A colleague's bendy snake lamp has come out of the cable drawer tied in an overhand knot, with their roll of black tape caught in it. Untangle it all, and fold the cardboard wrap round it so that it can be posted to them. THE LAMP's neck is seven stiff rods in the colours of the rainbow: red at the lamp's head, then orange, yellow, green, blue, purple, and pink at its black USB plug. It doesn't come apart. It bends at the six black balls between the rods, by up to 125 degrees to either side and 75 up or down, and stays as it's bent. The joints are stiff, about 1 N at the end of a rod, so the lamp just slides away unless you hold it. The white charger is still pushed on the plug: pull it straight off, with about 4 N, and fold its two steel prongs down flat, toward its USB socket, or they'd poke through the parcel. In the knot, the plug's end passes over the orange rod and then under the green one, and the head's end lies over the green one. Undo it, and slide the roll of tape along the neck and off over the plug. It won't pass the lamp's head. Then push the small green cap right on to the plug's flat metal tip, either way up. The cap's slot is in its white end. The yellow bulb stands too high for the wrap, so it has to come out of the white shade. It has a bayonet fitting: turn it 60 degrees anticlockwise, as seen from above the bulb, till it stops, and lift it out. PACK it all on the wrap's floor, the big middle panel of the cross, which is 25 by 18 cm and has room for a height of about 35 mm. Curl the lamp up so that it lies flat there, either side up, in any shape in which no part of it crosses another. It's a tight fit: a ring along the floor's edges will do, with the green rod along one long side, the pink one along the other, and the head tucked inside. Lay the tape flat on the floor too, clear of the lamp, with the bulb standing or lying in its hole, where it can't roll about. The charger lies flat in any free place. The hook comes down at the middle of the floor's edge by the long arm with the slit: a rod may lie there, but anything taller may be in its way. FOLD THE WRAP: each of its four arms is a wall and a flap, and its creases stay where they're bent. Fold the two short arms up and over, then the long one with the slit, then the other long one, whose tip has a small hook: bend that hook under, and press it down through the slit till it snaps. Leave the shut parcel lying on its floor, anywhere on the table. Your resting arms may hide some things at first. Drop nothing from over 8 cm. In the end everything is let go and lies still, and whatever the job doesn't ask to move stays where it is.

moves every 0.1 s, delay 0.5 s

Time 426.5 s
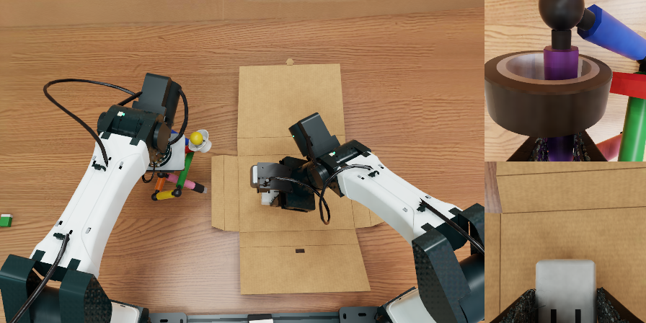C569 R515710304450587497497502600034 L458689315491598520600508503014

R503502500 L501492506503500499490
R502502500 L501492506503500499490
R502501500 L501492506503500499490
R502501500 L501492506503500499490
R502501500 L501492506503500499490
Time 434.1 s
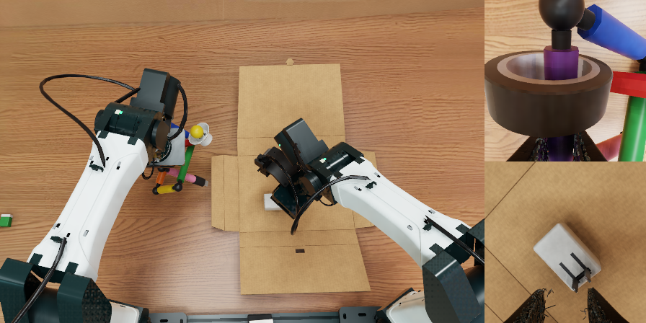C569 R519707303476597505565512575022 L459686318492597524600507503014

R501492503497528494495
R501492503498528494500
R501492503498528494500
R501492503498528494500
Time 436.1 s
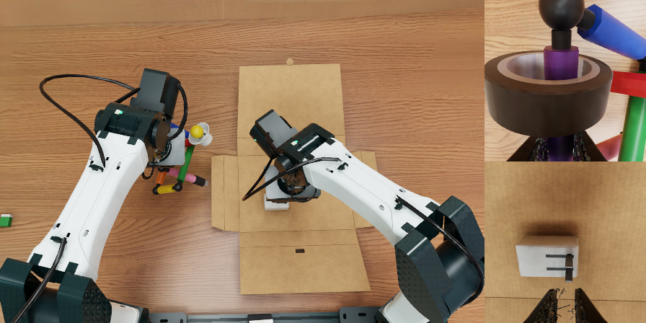C569 R519706306497600500600503508007 L459686318492597524600507503014

R502503496
R502503496
R502502497
R502500499
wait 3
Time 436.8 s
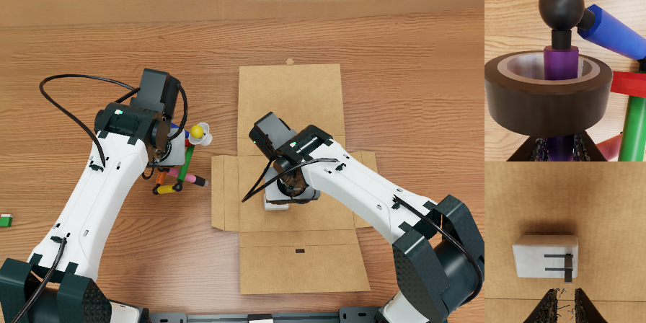C569 R519707305498600500600502507007 L459686318492597524600507503014

hold
hold
hold
hold
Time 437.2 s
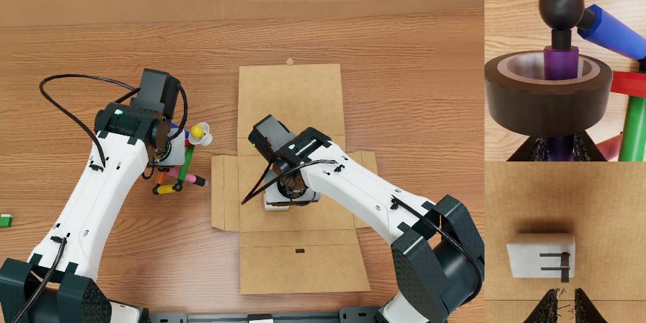C569 R519708305499600500600501507007 L459686318492597524600507503014

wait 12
R500502500500500500492
R500504501500500500492
R500506502
R500507502
R500508501
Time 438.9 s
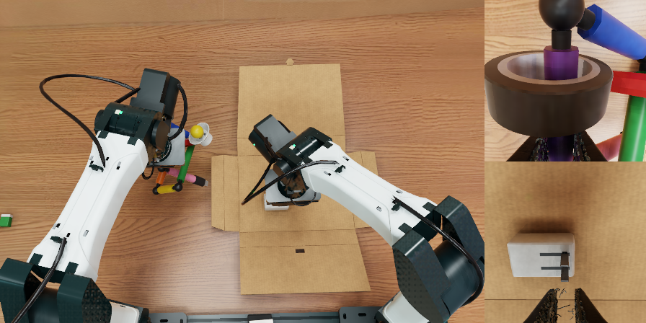C569 R519708305499600500600501507007 L459686318492597524600507503014

R501509501499499500500
R500510501
R500510501
R498509500
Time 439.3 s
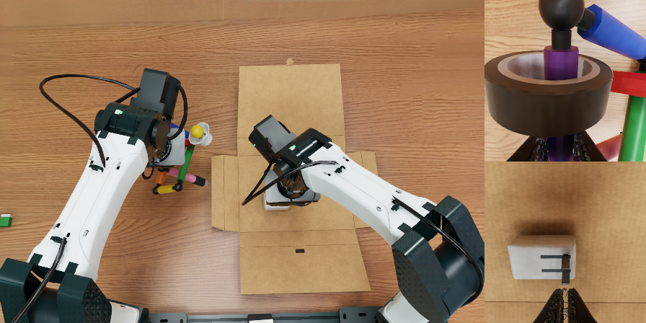C569 R519708305498600501600502507000 L459686318492597524600507503014

R496510500
R495510499
R493511499497499499500
R493512499497499499500
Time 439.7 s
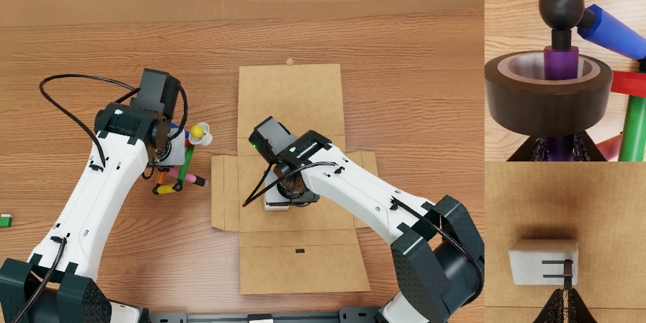C569 R519709305497600502600502507000 L459686318492597524600507503014

R492513500
R492513501
R493513500
R495514500
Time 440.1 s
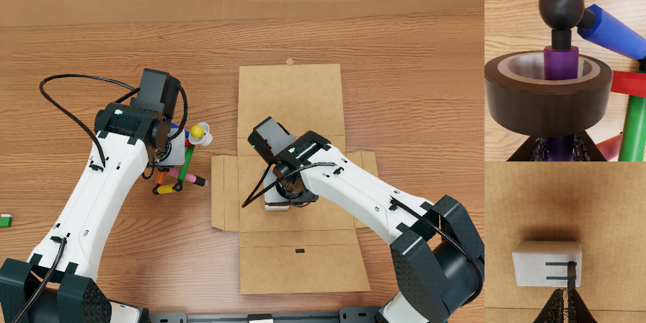C569 R518710306497600503600503507000 L459686318492597524600507503014

R496515500
R498515499497500498500
R500514497496500497500
R500512497496500498500
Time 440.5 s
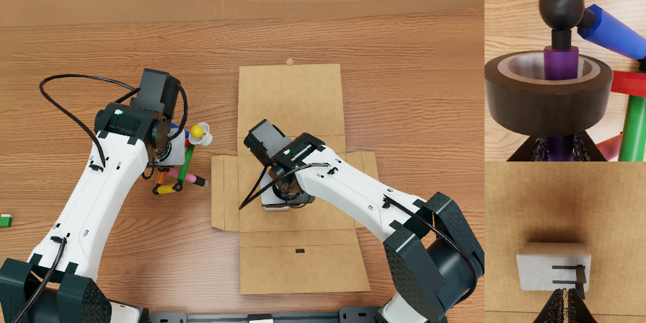C569 R517711305497600502600503508000 L459686318492597524600507503014

R500511497497500498500
R500510497497500498500
R501510497497500498500
R501510497497500498500
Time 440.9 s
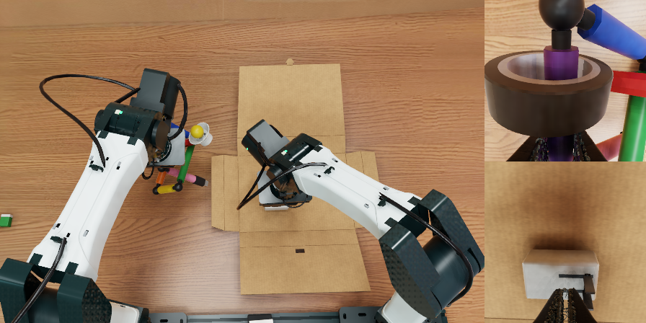C569 R515713306496600503600503508000 L459686318492597524600507503014

R501510497497500498500
R501510498497501498500
R501510498497501498500
R500509498497500498500
R500508498
R500507498
R500507498
R500507498
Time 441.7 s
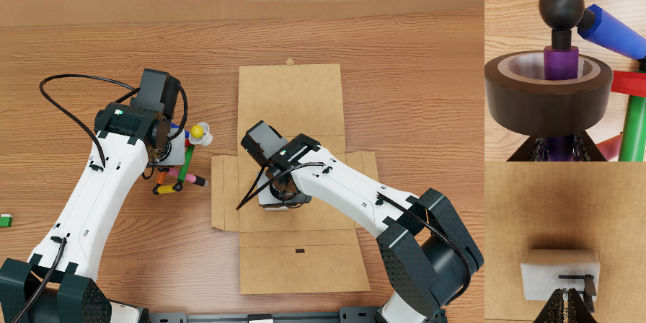C569 R515713306497600503600503508000 L459686318492597524600507503014

R500507498
R500507498
R500507499
R500505499
R499502500
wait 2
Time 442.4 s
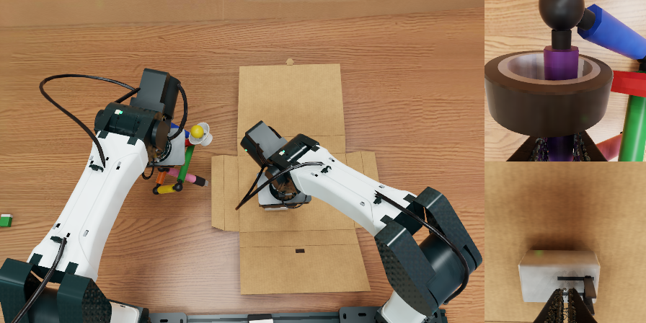C569 R516714306498600502600502508000 L459686318492597524600507503014

R497478510504501503500
R495455521508501506500
R504459514506501505500
R511469506505501503500
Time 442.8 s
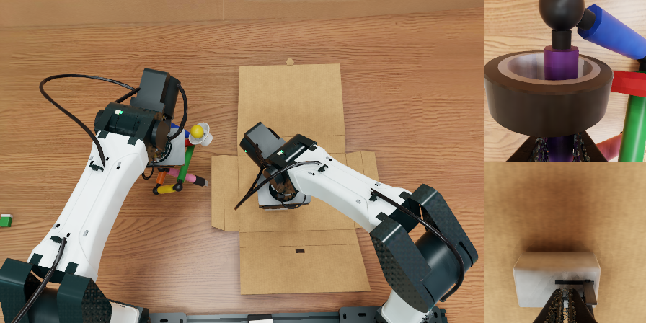C569 R516715305499600501600501508000 L459686318492597524600507503014

R515482500
R516490502
R518493504
R514498503501499500500
R508502501
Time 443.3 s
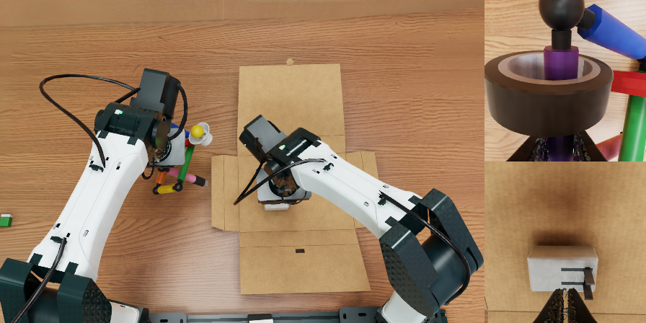C569 R516709306497600502600502508000 L459686318492597524600507503014

R504505500500498500500
R502504500
R502504500500499500500
R501506499
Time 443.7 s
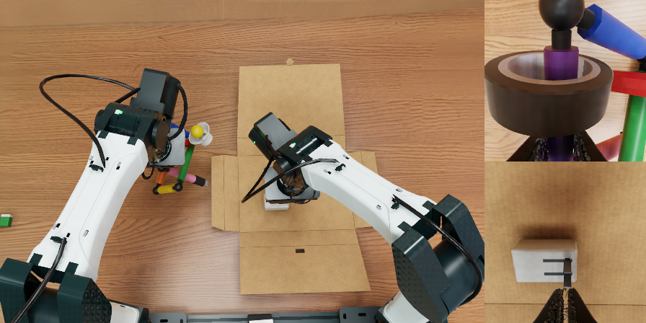C569 R519708306498600501600502507000 L459686318492597524600507503014

R499507499
R500506499
R500507499
R499508499
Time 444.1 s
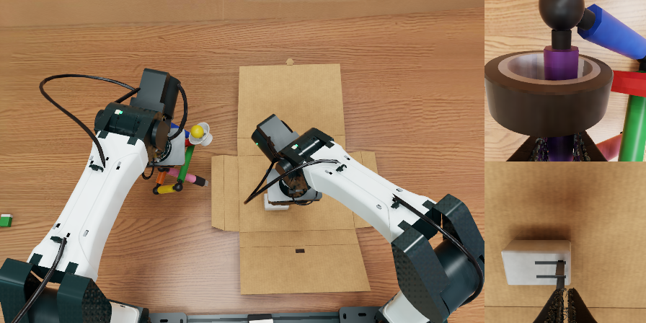C569 R520709306498600501600502507000 L459686318492597524600507503014

R499507499
R501505498
R501504498
R501504498
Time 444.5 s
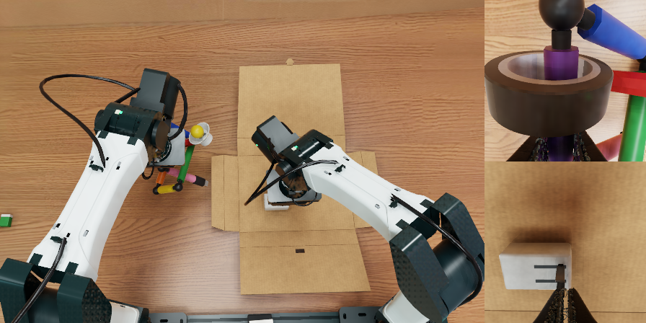C569 R520711306498600502600502507000 L459686318492597524600507503014

R501504498
R501504498
R501504498
R501504498
R501504498
R501504498
R499504498
R497505498
R495505498
R493506497
R491507498
R490508498
R489510498497500501500
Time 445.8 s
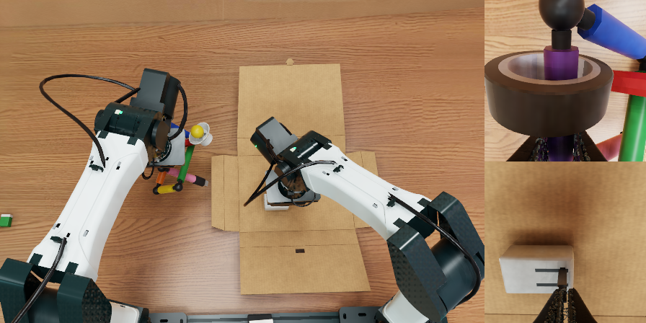C569 R520711306498600502600502507000 L459686318492597524600507503014

R488512498497500501500
R489514498496500501500
R491516498496500501500
R498512497496501500500
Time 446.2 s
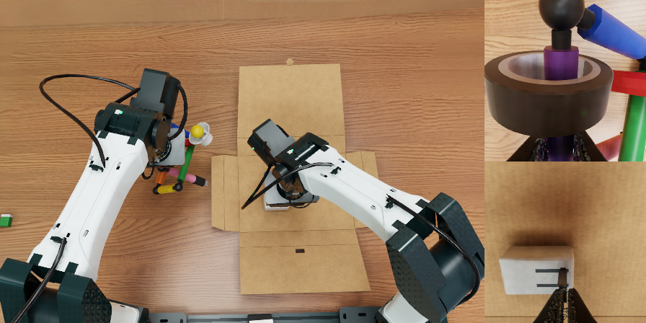C569 R519711306500600504600499507000 L459686318492597524600507503014

R498506499
R499505499
R499505499
R499505499
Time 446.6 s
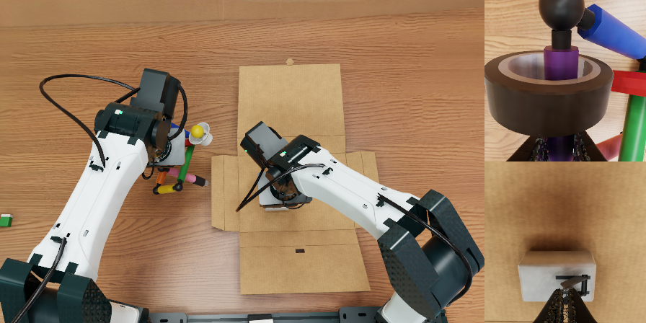C569 R516714306499600503600501508000 L459686318492597524600507503014

R499504499
R499505499
R499505499
R499505499
R500505499
R500490502499500502500 L504507493500497500490
R500475504500500504500 L507514485499494500490
R499466506501500506500 L509518479498493500490
R497456507500498509500 L515516478502489499490
R497447510499497513500 L520512481507484498490
R499450509496495516500 L525506482510481496490
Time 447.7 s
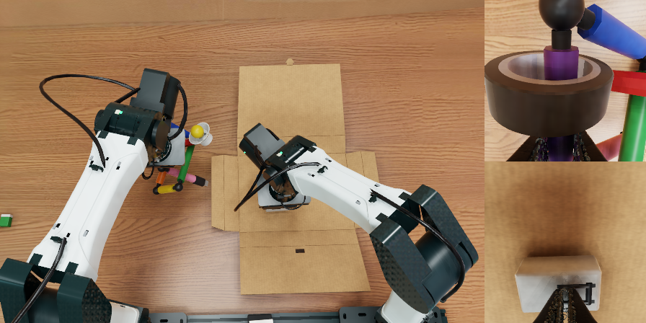C569 R516715305500600502600500508000 L459686318492597524600507503013

R500457506493492517500 L525503484512478494490
R500463502491490519520 L525501486512477492490
R500466502491490521520 L524501487512476491490
R499468501491490523525 L523501488512476489490
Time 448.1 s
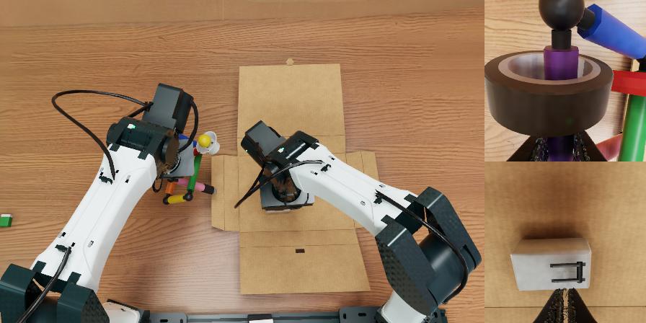C569 R518711303501600496600499508000 L464690313493597525600505508013

R499469501492490525513 L523501488511477488490
R499469501494491526506 L521502487510477487490
R499469501495492527500 L521503487509478486490
R499468502497494529500 L519506487508478486490
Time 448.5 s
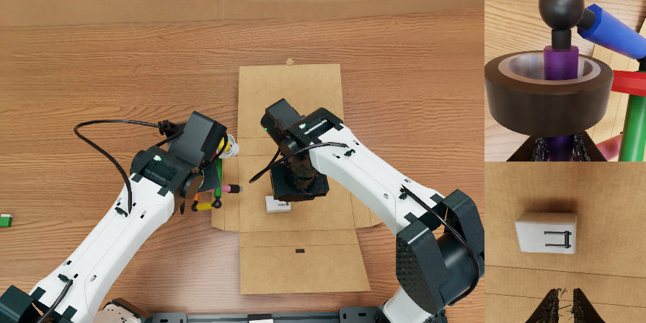C569 R521702302492598483599510511012 L477690309497593537597494523013

R499466503499495530500 L519507486507479486490
R500464503502496531500 L518508486507479485490
R500463503504497532500 L517508486506480484490
R501462503507499532500 L516507487505480484490
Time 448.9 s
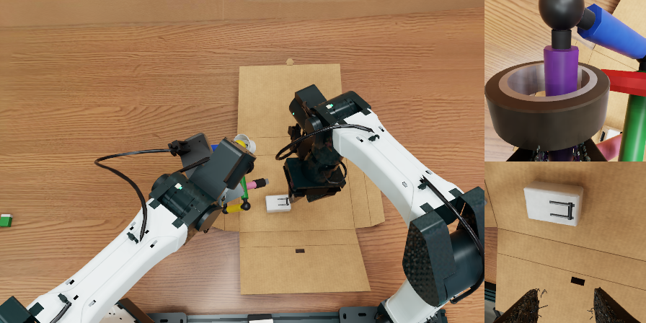C569 R525696300477592469595529514031 L489690305504587548589476537014

R502461501509500532500 L515507488505481484490
R502461499511501532500 L512507490504483485490
R502462499512503531500 L508508492503485488490
R502464499513504530500 L501507495502488493490
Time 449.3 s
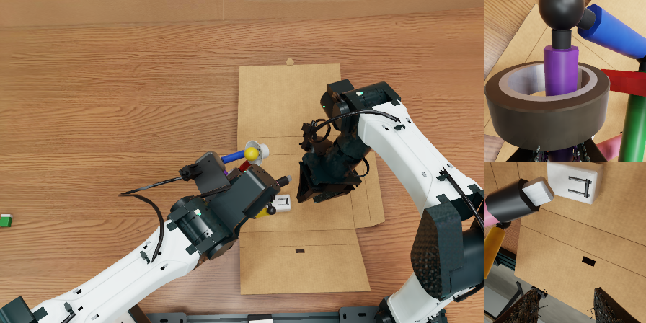C569 R528690299457582461586550512031 L500690301511582556577457548014

R502465500514505528500 L497505498502491497490
R500470502513504522500 L493506500502494500490
R494477503512503515500 L493506501502496502490
R490483503510502511500 L493506501502497503490
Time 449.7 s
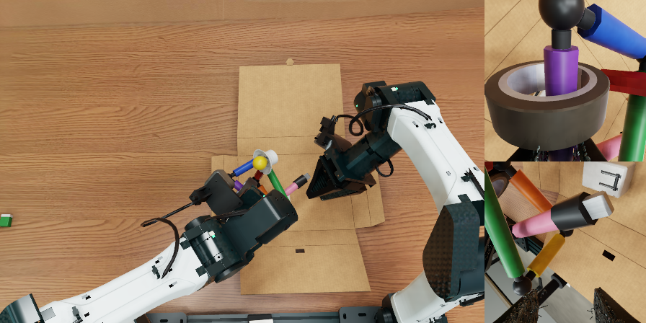C569 R531682299437568463570570511031 L509691297518577561560442555014

R489486502508502508500 L493505501502497503490
R490488502507502507500 L493505501502497503490
R488488500506502506500 L493505501502498503490
R488488499505503506500 L493505500502498503490
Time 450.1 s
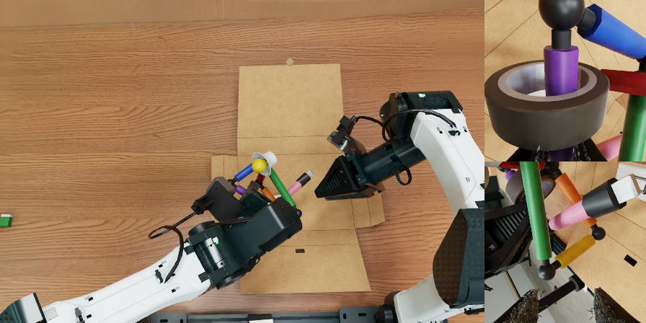C569 R533677298423556469555583512031 L510691297519576562552438559014

R490486499504503506500 L494505500502498503490
R493485500503503505500 L493505500502498503490
R495485501503502505500 L493505500502498503490
R496485501503502505500 L493505501502498504490
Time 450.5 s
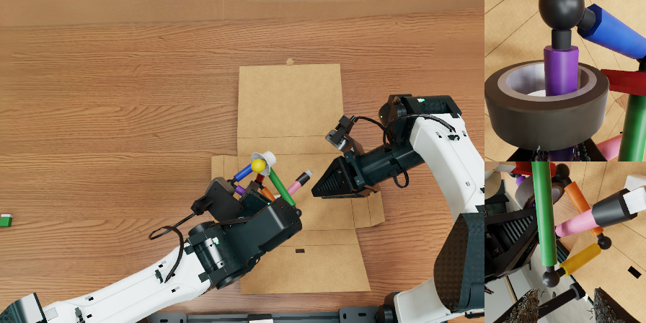C569 R531677298421554472552584516031 L510691297519576563551438559014

R496485500504501505500 L493505500502498504490
R496485501504501505500 L493505500502498503490
R496485501504501505500 L494505500502498503490
R496485501504501505500 L494505500502498503490
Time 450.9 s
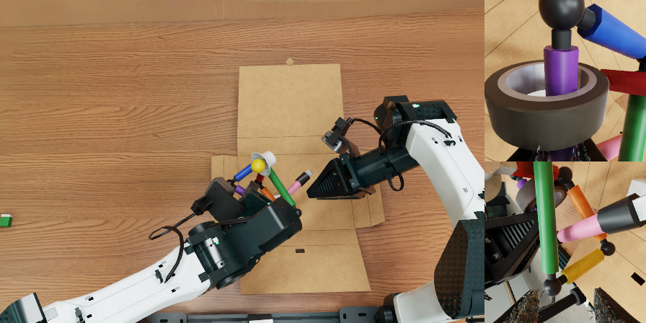C569 R530678298420554474552584516031 L510691297519576563551438560014

R496485501504501505500 L494505500502498504490
R496485501504501505500 L493505500502498504490
R496485501504501505500 L493505501502498504490
R496485501504501505500 L493505501502498503490
R496485501504501505500 L493506501502498503490
R497487501504501504500 L493506501502498504490
R498490501503501503500 L493506501502498504490
R499494502502501502500 L493505501502498504490
R499496502 L493505500502498504490
R500497502 L493505501502498503490
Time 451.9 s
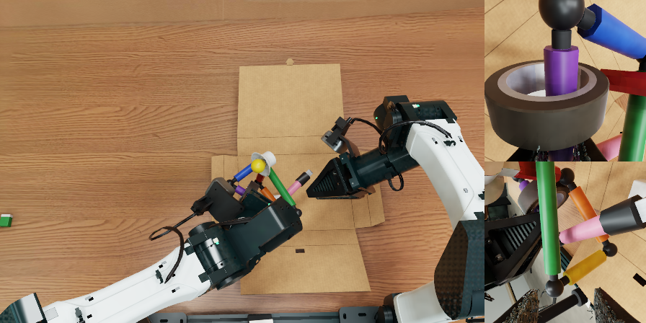C569 R529677298419553474551585516031 L510691297519575563551438559014

R500497501 L493506501502498503490
R500498501 L493506500502498504490
R500498501 L493506500502498504490
R500498501 L493505500502498504490
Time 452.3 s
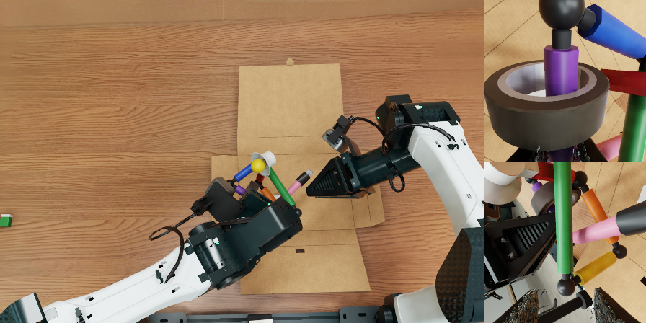C569 R529675298418551476548586517031 L510691297519575563551438559014

R500498501 L493506500502498503490
R500498501 L494506500502499503490
R500498501 L493506500502499504490
L494505500502499504490
L494505500502499504490
L494505501502498504490
L491507500502498505490
L488508500503497506490
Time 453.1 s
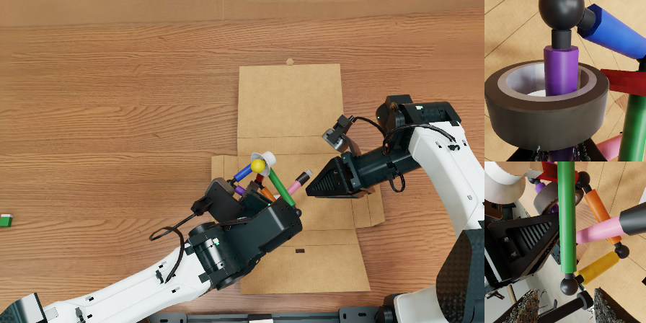C569 R529675298417551477548586518031 L510691297519575563551437559014

L487509500503497507490
L488509500503497506490
L490507500502498505490
L491507500502498505490
L492506500502498504490
L495504500501499503490
L499502500500500501490
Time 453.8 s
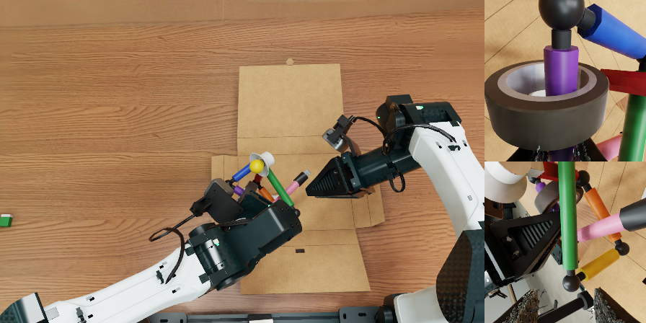C569 R528674298417551477548586518031 L510691297517575564551438559014

L499502500
L498502500
L498501501
L497501501
L497501501
L497501501
L497501501
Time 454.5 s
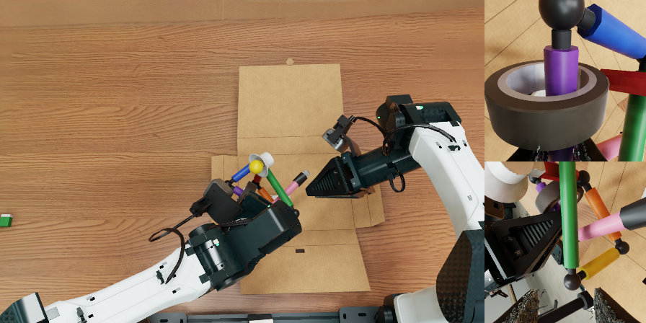C569 R528674298417551477548586518031 L509692297517575564551438559014

L497501501
L497501501
L497501501
L497501501
L497501501
L498501501
L498502500
L499502500
L499502500
L499502499
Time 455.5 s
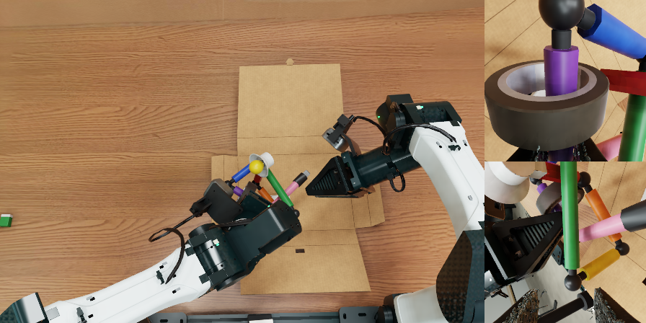C569 R528674298417551477548586518031 L509692297517575564551438559014

L499502499
L499502499
L499502499
L499502499
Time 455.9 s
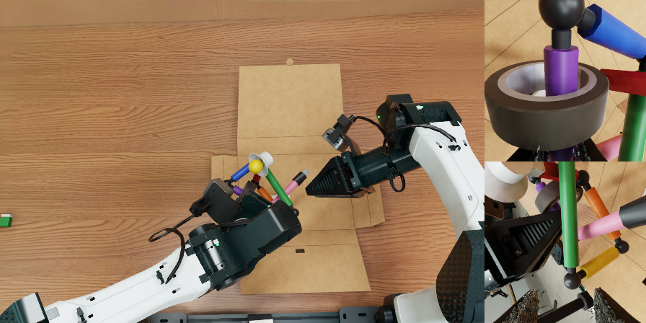C569 R528674298417551477548586518031 L509692297516575564551438559014

L499502499
L499502499
L499502499
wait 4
R493509501500498501500
R486517502500497501500
R487517499497497501500
R486521493493498501500
R486524492493499501500
R485524491492498500500
R487518489492499500500
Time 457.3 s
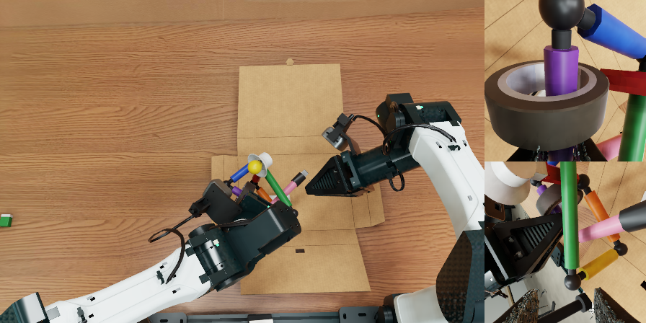C569 R528675299417551478547585521031 L509692297516575564552438559014

R488515490493500500500
R490513489494500500500
R491511488494500499500
R492510488494500499500
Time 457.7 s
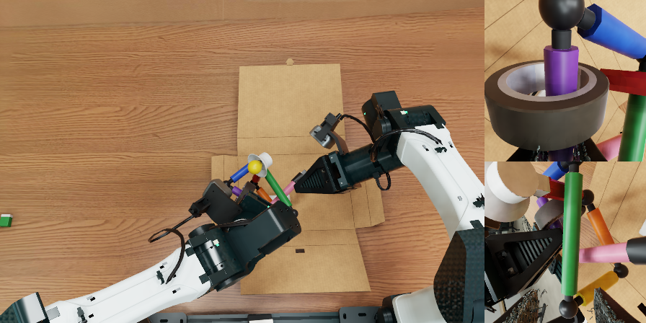C569 R523678300417551478545585527031 L509692297516575564552438559014

R492510488494500499500
R493510489494501499500
R495509489495501499500
R498507489495500499500
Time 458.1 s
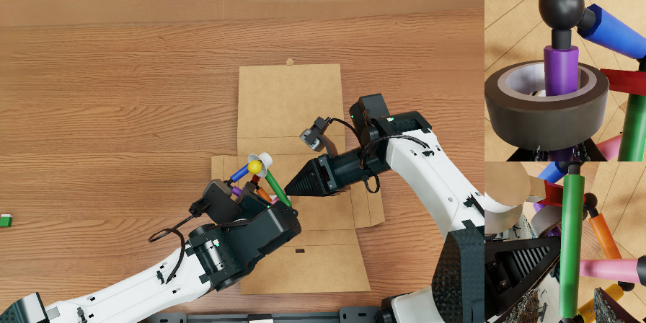C569 R519680300416550477544586527031 L509692297516575564552438559014

R499507490495500499500
R500507491495500499500
R500507491495499499500
R500507491496499500500
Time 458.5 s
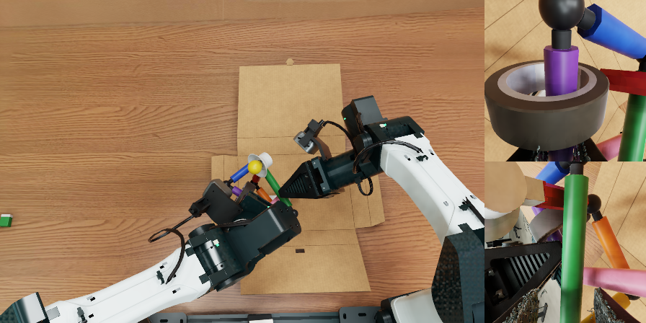C569 R517681299416550477544586526031 L509692297516575564552438559014

R500507491496499500500
R500508491496499499500
R500508491496499499500
R500508491496499499500
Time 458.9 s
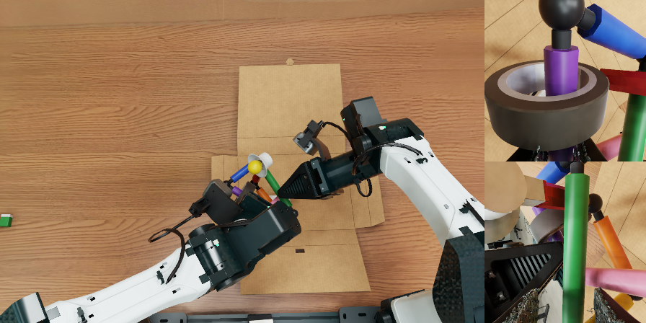C569 R517681299416550478544586525031 L509692297516575564552438559014

R500508491496499499500
R500508491496499499500
R500508491496499499500
R500507492497499499500
